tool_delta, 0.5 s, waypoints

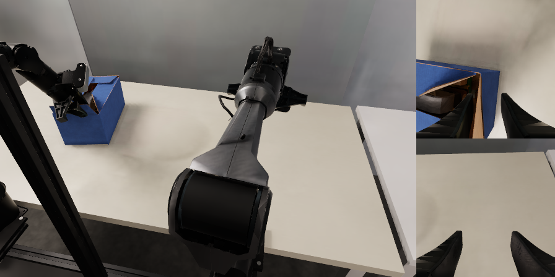R 140 362 566, 21 71 67, 96 -1 -29, 54. L -359 466 689, 28 88 37, 14 35 -93, 31. Camera 630, 1 64 77, 100 -1 0

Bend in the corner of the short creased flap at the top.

R500500500500500500499 L507490493504503498501
